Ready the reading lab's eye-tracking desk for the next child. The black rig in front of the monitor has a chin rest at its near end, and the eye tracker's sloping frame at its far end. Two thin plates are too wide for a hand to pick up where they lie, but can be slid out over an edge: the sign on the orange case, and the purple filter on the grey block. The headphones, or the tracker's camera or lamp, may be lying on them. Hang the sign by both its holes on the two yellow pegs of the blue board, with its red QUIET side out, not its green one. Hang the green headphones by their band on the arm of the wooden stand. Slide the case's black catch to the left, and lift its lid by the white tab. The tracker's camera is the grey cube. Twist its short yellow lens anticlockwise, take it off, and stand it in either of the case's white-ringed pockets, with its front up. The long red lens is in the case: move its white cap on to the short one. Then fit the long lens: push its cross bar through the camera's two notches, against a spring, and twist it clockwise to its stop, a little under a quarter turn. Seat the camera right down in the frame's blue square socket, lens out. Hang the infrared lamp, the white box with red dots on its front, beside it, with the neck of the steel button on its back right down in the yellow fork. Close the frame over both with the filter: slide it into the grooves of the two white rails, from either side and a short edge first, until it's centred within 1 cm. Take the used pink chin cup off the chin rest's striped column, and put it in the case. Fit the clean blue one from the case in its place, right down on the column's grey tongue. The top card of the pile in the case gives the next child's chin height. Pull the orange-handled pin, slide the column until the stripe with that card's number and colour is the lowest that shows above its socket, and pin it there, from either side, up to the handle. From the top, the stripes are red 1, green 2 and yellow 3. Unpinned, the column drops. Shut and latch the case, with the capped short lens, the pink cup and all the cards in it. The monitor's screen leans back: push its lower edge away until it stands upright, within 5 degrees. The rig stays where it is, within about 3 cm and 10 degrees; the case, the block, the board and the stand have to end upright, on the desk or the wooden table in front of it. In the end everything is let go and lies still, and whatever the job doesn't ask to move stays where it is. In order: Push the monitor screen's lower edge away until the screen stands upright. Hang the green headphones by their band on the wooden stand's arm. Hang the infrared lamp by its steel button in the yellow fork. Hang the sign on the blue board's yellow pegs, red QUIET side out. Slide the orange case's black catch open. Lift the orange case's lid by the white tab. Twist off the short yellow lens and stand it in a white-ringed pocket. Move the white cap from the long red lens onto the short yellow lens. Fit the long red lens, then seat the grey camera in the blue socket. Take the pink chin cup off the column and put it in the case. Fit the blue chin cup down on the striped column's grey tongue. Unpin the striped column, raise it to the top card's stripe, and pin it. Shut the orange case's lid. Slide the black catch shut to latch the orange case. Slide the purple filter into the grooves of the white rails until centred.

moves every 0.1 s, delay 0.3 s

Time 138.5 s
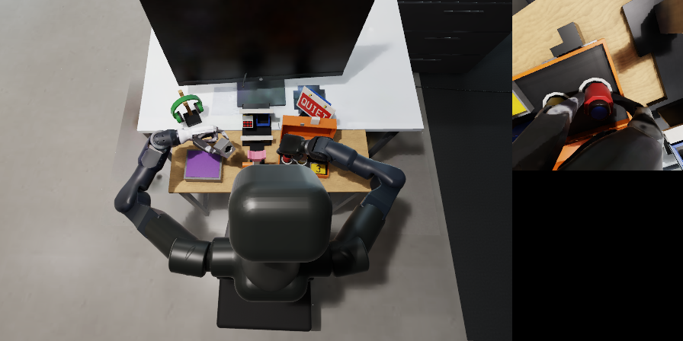C572 R527775359499600500412499547033e606723319 L470728351578521441560500580045e396729303

R501479500
R500472501497500502490
R500471503494499504490
R501472503491499505490
R503472504488500505490
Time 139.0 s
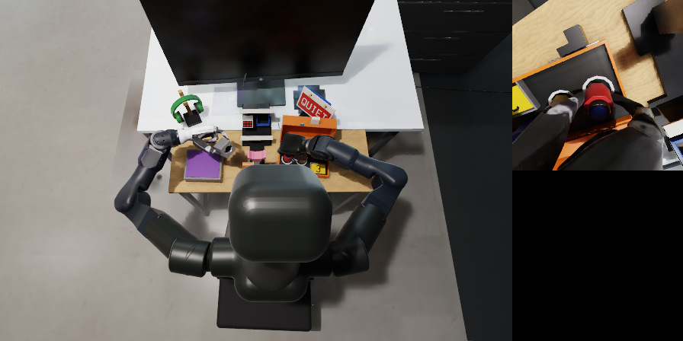C572 R528771358499600498413501549033e606721319 L470728351578521441560500580045e396729303

R502477505491500505490
R501482506494500504490
R501491502497499502490e500490504
R500496501e500492503
R500497500
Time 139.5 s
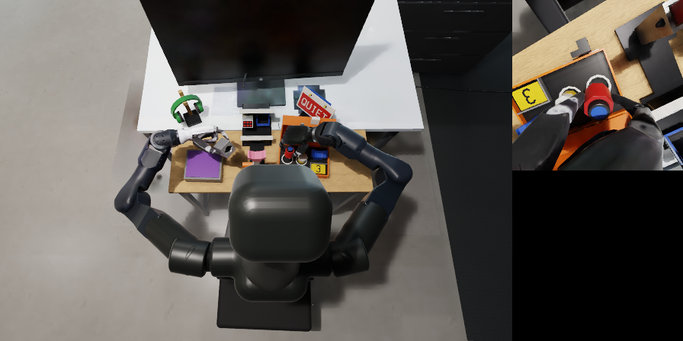C572 R528759358490597480413501549033e607715322 L470728351578521441560500580045e396729303

R499498499
R498498499
R498498499
R499499499
hold
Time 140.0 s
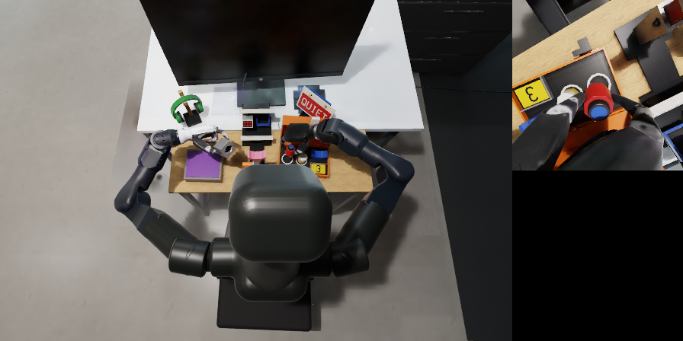C572 R529757359490597479413501549033e607712322 L470728351578521441560500580045e396729303

hold
hold
R495491501502500502490 L501497501502497498490
R489483501505500505490 L501494502504494497490
R486473502508500507490 L501489503506491496490
R485467504510501508490 L501486506507490496490
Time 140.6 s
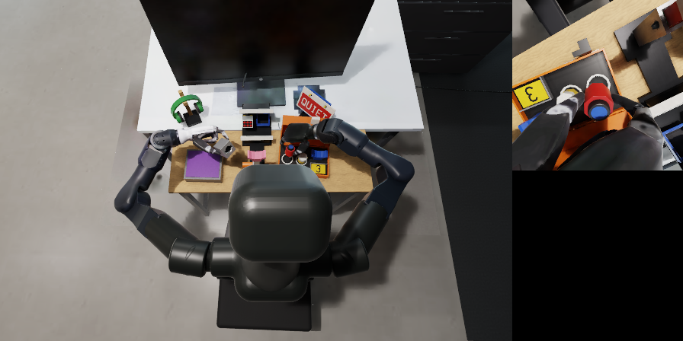C572 R528757359489597479412501548033e607712322 L470727351579521442560500580045e396729303

R487469505510501508490 L500487505506491497490
R488469505510500508490 L501486507506491497490
R488468505509500508490 L501484509507490497490
R487464505509500509490 L501482510507490496490
R492477504506500506490 L500489505504494497490
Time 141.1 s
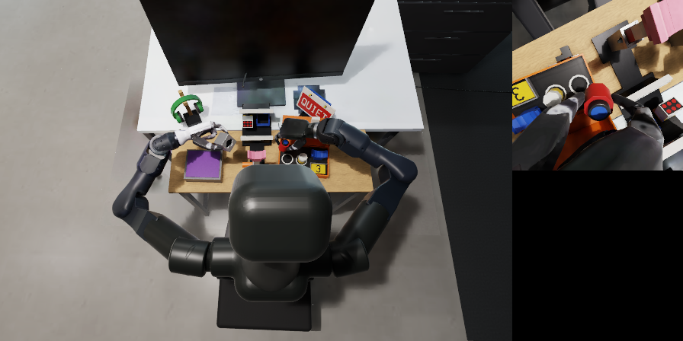C572 R521744359476597491413483547033e608710322 L471722354588520457546488588045e394731299

R493477504506499506490 L501489506504494498490
R490471505507499508490 L502486511506491497490
R487464505509498509490 L502482512507490496490
R491476503506499506490 L502487506505494497490
R490476502506499506490 L503489506505494498490
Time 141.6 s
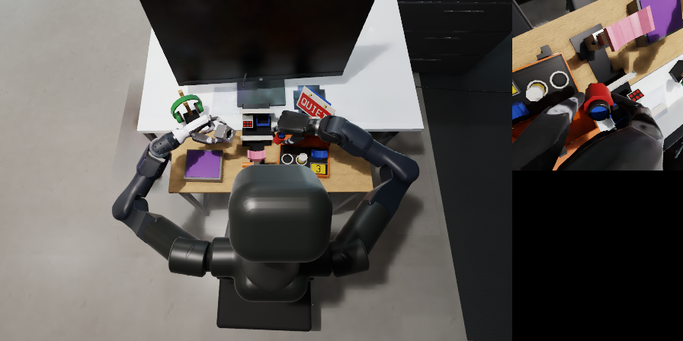C572 R516730361464593502416467543033e608708322 L471715359594519473531478592045e394731298

R487471503507498509490 L503486510506491497490
R484464505508497511490 L503483511506490496490
R489477503505498506490 L503488505504494497490
R488478504505498506490 L503490505505494497490
R485472505506498509490 L503489508506491496490
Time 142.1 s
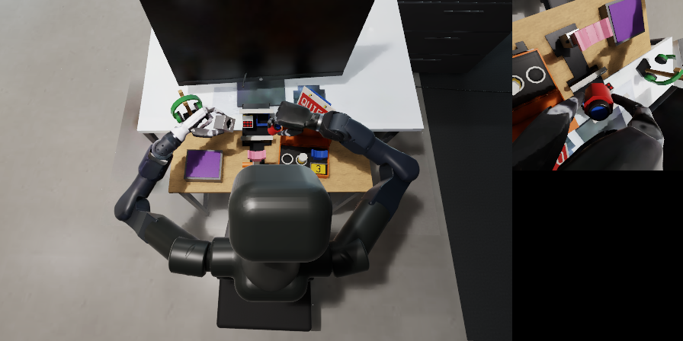C572 R511715363451586511421450536033e607707324 L472708364598516489515468593045e395733298

R481465505507497511490 L503487508507490496490
R487477503505498507490 L503492503505494497490e501501501
R484479503504498507490 L503493502504494497490e500500500
R480475505505497510490 L504495503504493498490
R476471505506496512490 L503493503505492498490
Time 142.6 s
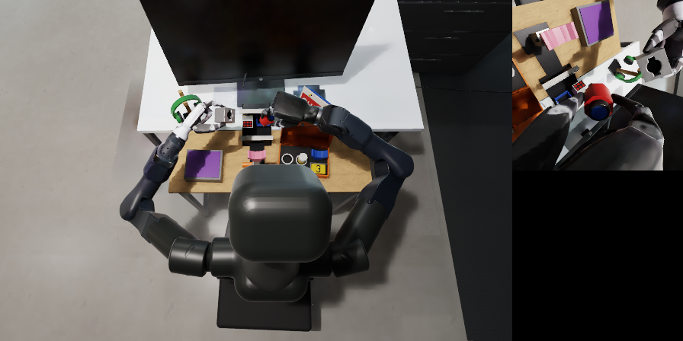C572 R505702364439577516428437528033e603707327 L473703368599510505500459591045e398736299

R483482502503497507490e488495508 L503496501503496498490
R483488502502497505490e488495508 L503497499503496498490
R482488503502497505490 L502498501504494498490e500501499
R481488504502498506490 L502498500504495498490e500500500
R483491501502498505490 L503501498502497499490
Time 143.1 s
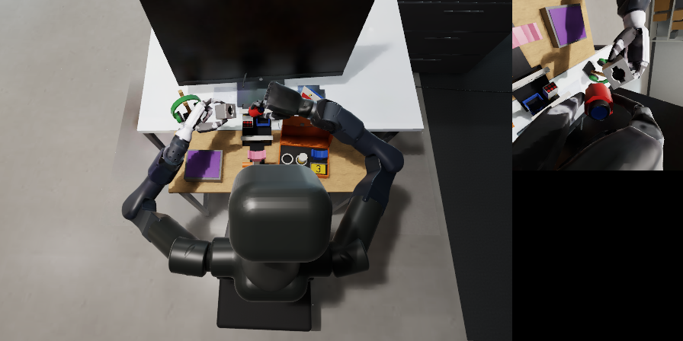C572 R497692366428567518436425520033e597707331 L474701370598506516488454588045e399737299

R487498501501499503490 L502497498503496499490
R490503501 L502499498503496499490
R491505501e496497502 L502501498503497498490
R492506502e497496502 L502501499502497499490e498498500
R494506504 L502501499502497499490e497495501
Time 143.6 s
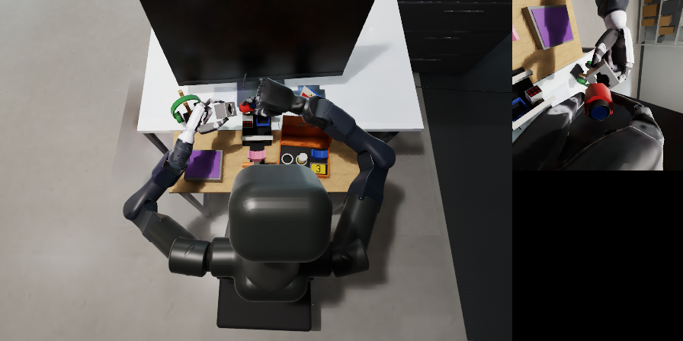C572 R490689367423561517441421516033e592707334 L475700371597503525479450584045e399738299

R495503504 L503500497502498500490
R496502502 L502499496503496499490
R498501502 L502501496504494498490
R499500502 L502503497503496498490
Re501495501 L503503498e500500500
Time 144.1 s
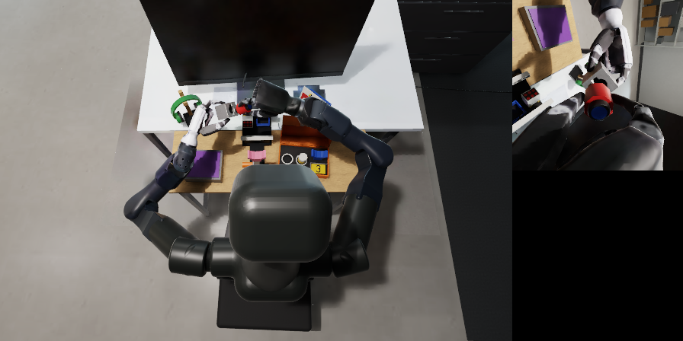C572 R487691367422561517441421516033e590707334 L475701371595500531473448581045e400739298

Re501495501 L502501499e497496501
L501498498
R501498502 L500496498
R501498501 L500497498
L500498499
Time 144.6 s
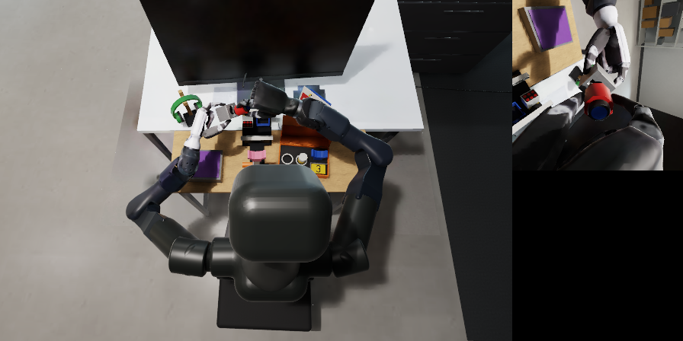C572 R486692367423561516441421516033e590706335 L476702370593498536468446578045e401741298

hold
hold
hold
hold
hold
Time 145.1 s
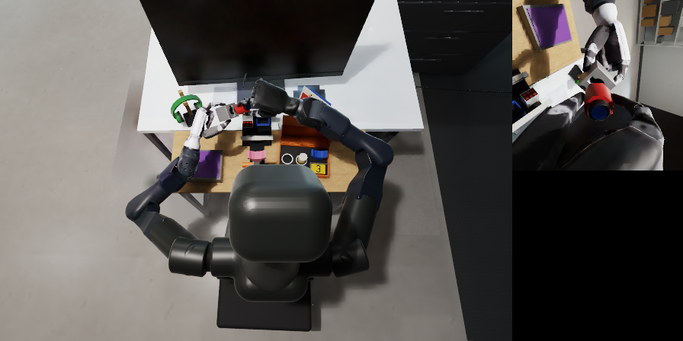C572 R487691367422561517441421516033e590706335 L476702370593497536468446578045e401740298

R497502500
R494504500501499500490
R492505499
R491506499500499501490
R492504498502497500490
R495504499505495499490e497492503
R496503499503497499490e500490502
R497501498
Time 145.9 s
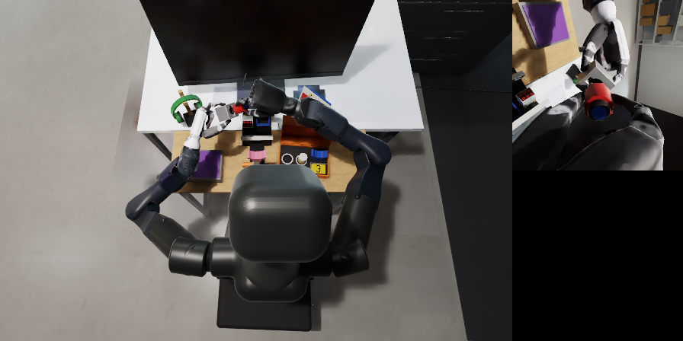C572 R485692368422560518442420515033e588706335 L476702370593497536468446578045e400740298

R499501498498502500490
R500502498494504501490
R500504499494504501490
R500504501495504501490
R499503502499500500490e501496500
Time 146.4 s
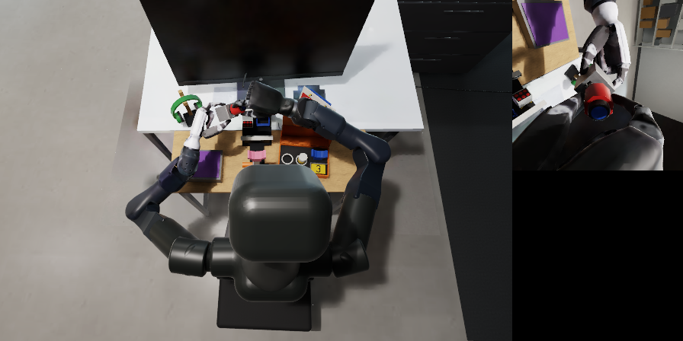C572 R483693368422560518442420513033e588704336 L476702370593497536468446578045e400740298

R498502500502497499490e499491502
R498503499503497498490
R498504498502498498490
R498505498502498499490
R498505498502497499490
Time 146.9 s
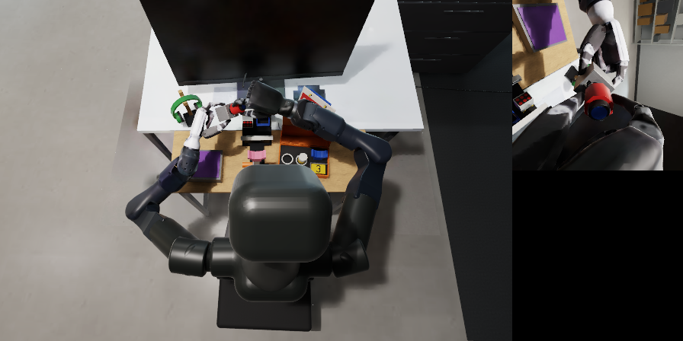C572 R483693368421559518444419517033e588704336 L476702370593497536468446578045e400740298

R498505499
R498504499
R498502499
R498502499
R499502499
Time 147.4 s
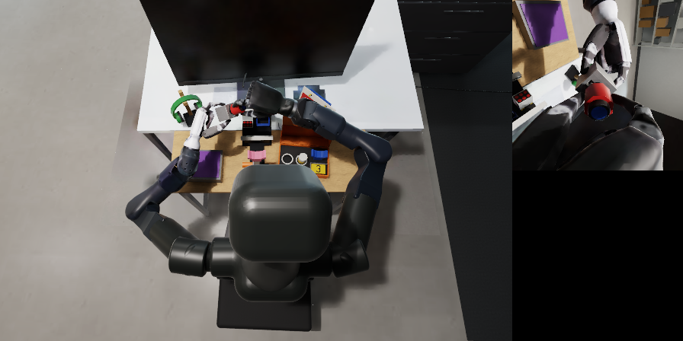C572 R483694368421559518442419514033e588703336 L476702370593497536468446578045e400740298

R499501499
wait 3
R498502500
R497503500499501500490
R496503500 L500500500501499500490
R496503501498502500490 L500500500502498500490
R496503501497503501490 L500500500503497500490e498497501
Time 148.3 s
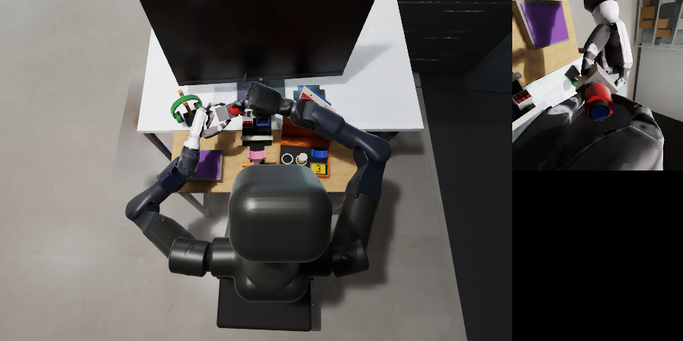C572 R482694368422560517442420513033e587704336 L476701370593497536468446578045e400740298

R497503500496503501490 L501502500503497499490e499497502
R498502499492506501490e503499499 L502501499508494499490
R499501499487510502490e503500499 L502500499512491499490
R501501498487511502490 L503502499512490497490
R501501497487510502490 L504502499512490497490
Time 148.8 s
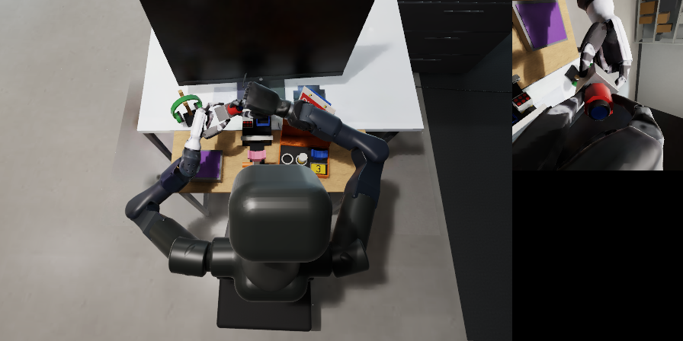C572 R480695369422559519444420520033e586705336 L475701370591494541463442573045e401741298

R501500497486510502490 L504503499512490497490
R502500497486510502490 L504502499513490496490
R502499497487510502490 L503502500513490496490
R503500501487507503490 L502503501512490497490
R501499499492507502490 L501503501506494498490
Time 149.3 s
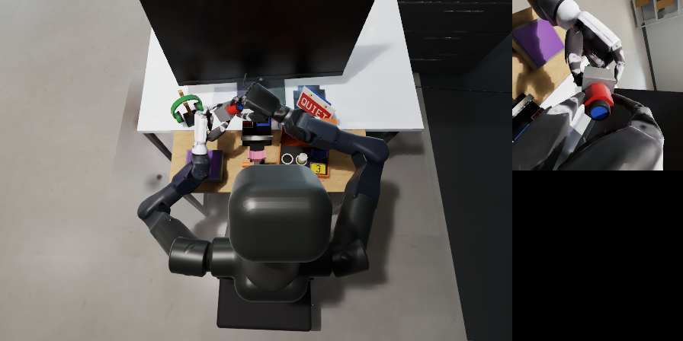C572 R480694369423561520453425547033e587704336 L476702370582481554450429550045e409748298

R501498499492510500490e500376500 L501503501507493498490e523517497
R507494500493513495490e490385495 L503500499512491498490e532521497
R507490498497509495490 L503498500508494496490
R504488497501503497490 L501498500504496497490
R503491498 L499498500502498499490
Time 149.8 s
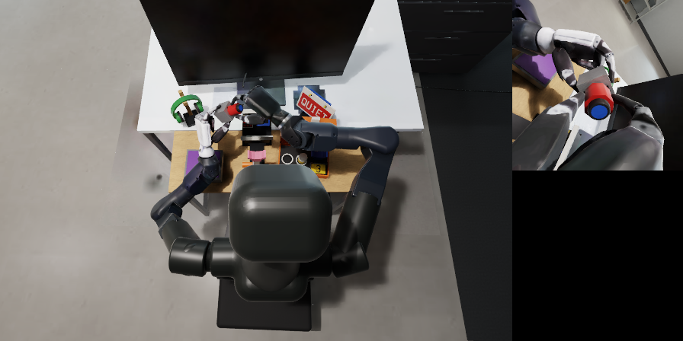C572 R480695370421559518468436570034e587686337 L476703370572468561442423528045e417755298

R505494499500500500490e499478493 Le510508495
R506495499e499474492 L498500501e510508494
R505492499501499499490 L496501501499498499490
R504493500 L496500502
R504496501 L496500502
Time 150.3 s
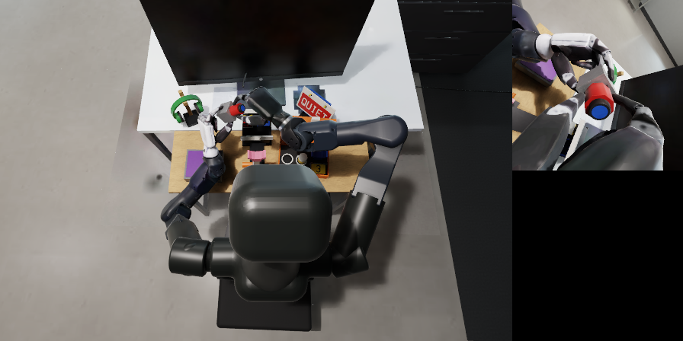C572 R482694369424562520468438572034e584668335 L478702369570463561440423523045e424759297

R503497502 L496501502
R503498502 L497502502
R503498501 L497502502
R503498501 L497502502
R503498502 L497502502
